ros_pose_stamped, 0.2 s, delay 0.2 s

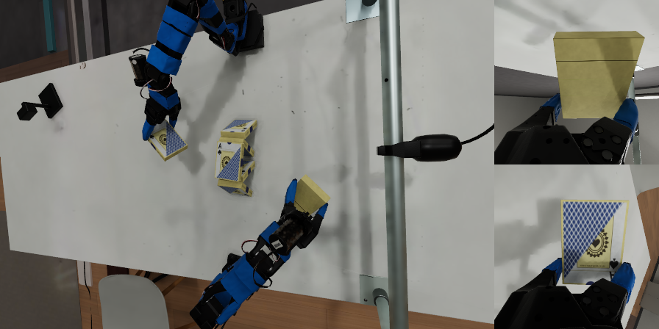R 156 -73 140, 40 60 -69, 48 50 72, 63. L -204 72 145, -55 -60 -58, 74 -68 0, 63. Camera -251 -32 645, 36 7 -93, -93 -1 -36
right_pose: {position: {x: 0.1565, y: -0.0726, z: 0.1399}, orientation: {x: 0.320, y: 0.862, z: 0.382, w: 0.090}}
right_gripper: {position: 0.0633}
left_pose: {position: {x: -0.2038, y: 0.0723, z: 0.1454}, orientation: {x: 0.815, y: 0.358, z: -0.417, w: 0.185}}
left_gripper: {position: 0.0633}

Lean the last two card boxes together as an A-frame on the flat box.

right_pose: {position: {x: 0.1433, y: -0.0698, z: 0.1836}, orientation: {x: 0.039, y: 0.895, z: 0.390, w: 0.214}}
right_gripper: {position: 0.0220}
left_pose: {position: {x: -0.1671, y: 0.0682, z: 0.1887}, orientation: {x: 0.762, y: 0.375, z: -0.473, w: 0.235}}
left_gripper: {position: 0.0225}
